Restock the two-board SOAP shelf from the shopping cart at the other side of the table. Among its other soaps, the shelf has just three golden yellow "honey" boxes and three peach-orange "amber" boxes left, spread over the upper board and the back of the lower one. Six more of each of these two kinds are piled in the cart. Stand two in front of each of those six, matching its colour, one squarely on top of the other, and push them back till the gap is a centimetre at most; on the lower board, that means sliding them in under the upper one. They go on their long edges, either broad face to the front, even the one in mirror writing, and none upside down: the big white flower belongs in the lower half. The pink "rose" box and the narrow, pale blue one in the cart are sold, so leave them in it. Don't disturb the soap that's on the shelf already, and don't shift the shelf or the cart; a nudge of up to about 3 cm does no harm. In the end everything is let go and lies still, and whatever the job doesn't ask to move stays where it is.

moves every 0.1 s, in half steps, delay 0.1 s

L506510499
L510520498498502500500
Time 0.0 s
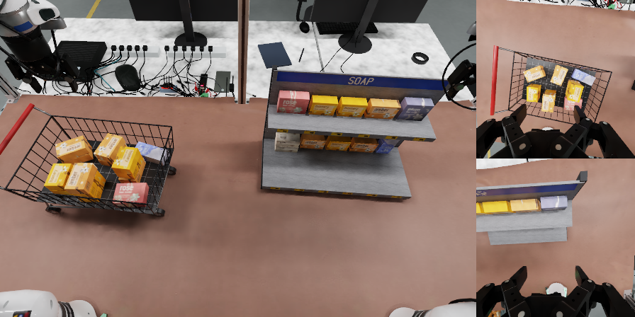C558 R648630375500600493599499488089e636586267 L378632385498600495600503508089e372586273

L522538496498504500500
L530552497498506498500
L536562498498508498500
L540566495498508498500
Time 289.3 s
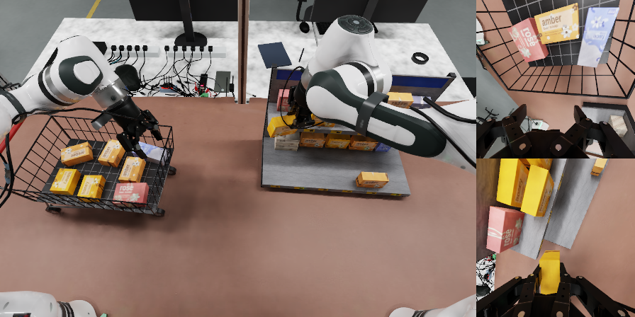C558 R543662387485598513526516405034e616591275 L433678369542584465532522592089e375589282

R558462530489516498490 L462540517526556499500
R557464534491518497490 L462540517524556498500
R557466536491518496490 L462542517522558498500
R558466538491516496490 L465546519520558498500
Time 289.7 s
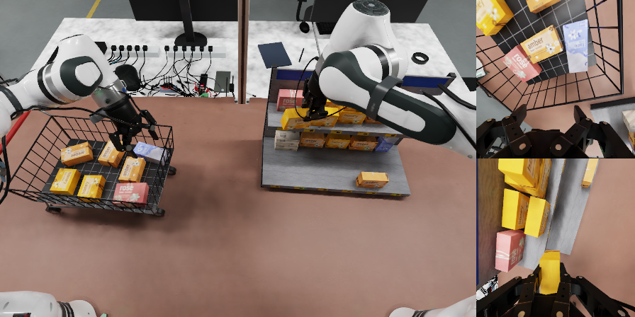C558 R553659391489599509517511402034e617591277 L427681371533588467555510583089e375589282

R560466540491516496490 L465548519518558501500
R560464542493516495490 L467548518518560501500
R562464542493516493490 L468548516516560501500
R562464540493516493490 L470548516516562501500
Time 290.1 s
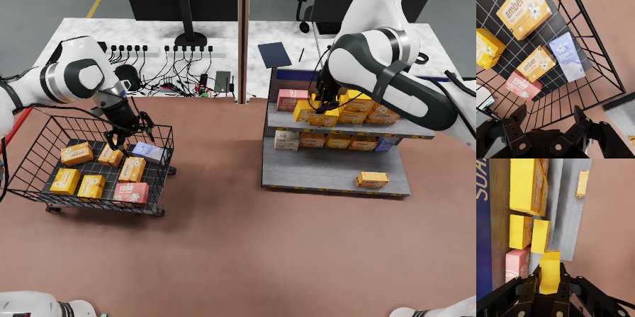C558 R564656396494600506507506400034e617593281 L420686374524592469574503567089e375590284

R560464540493516495490 L472546515514562501500
R558468538493516495490 L474548515515562503500
R558472538493514495490 L476548514515562503500
R546490532493512497490 L478548512515562503500
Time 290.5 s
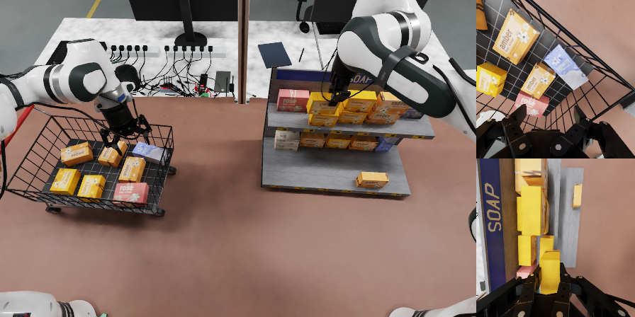C558 R574653401499600503498503400034e616596286 L413690377515595471589500545089e375590286

R533504526496508499490 L479548510515560503500
R517506517 L486542501511546502500
R508508509 L487542496509542503500
R501506504 L489540494509540503500
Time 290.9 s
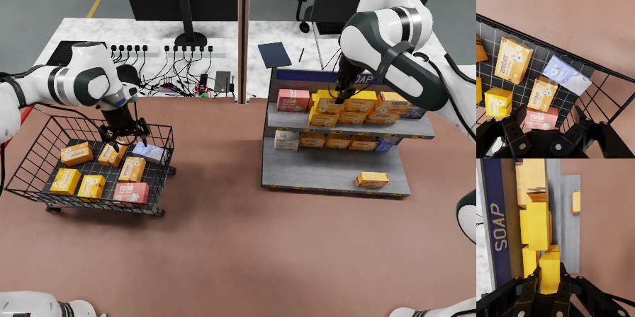C558 R580656405501600500492500400034e616598290 L409694380507597476597499523089e375591287

R498506502 L489538494509540503500
R500502502 L492532491506534501500
R500502502 L494530489507530503500
R500502500 L492528489507530503500
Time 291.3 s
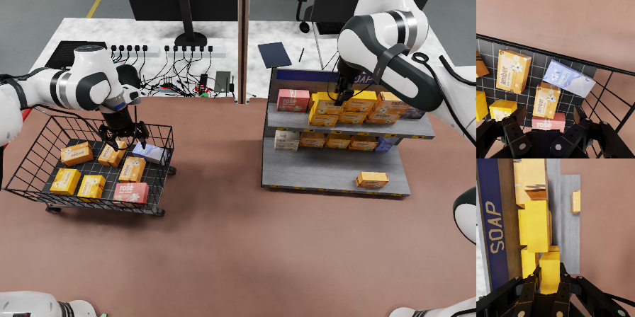C558 R580658405502600499492500400034e615599291 L407697382504598479600498510089e375591287

R500502500 L490528490507532503500
L495524485505526503500
L495522485505524503500
R500496498 L495522485505524503500
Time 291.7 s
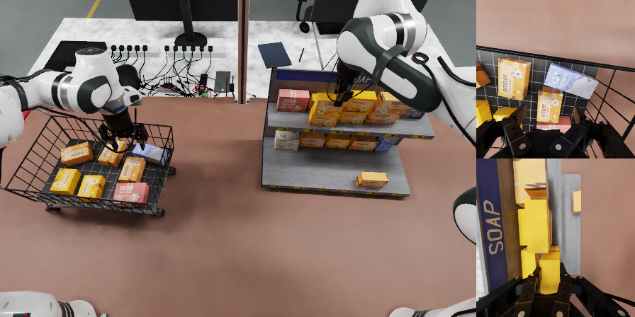C558 R580659405502600500492500400034e615599291 L405699383501598481600499501089e375591287

R500496498 L497520482502520502500
R499496496 L498518480502516502500
R499496496 L500514480500514502500
R499496494 L500514480500514502500
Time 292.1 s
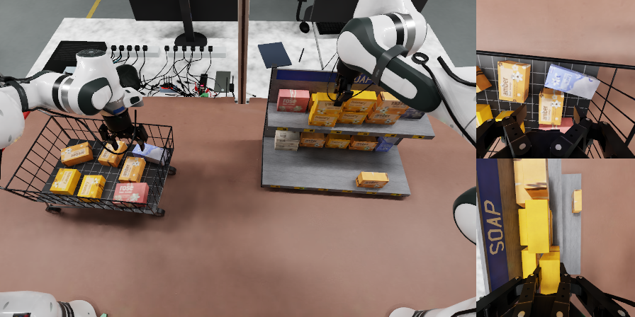C558 R580659406502600500492500400034e615599291 L405699383501598482600499497089e375591287

R499496494 L500512480500512502500
R499496494 L500512480500512502500
R499496494 L500512480500512502500
R499496494 L500512480500512502500
R499496494 L500512480500512502500
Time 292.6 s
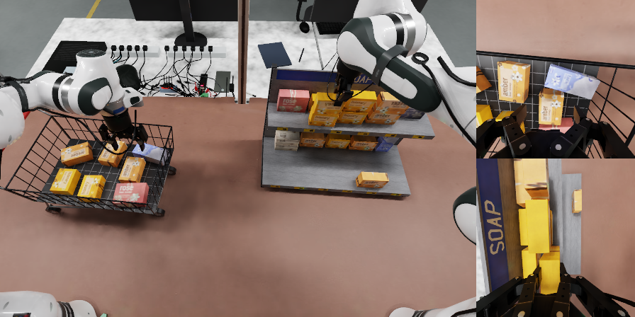C558 R580659406502600500492500400034e615599291 L405699383501598482600499497089e375591287

R499496494 L500512480500512502500
R499496494 L501510484502510502500
R499496494 L501506486502506502500
R499496494 L500500490
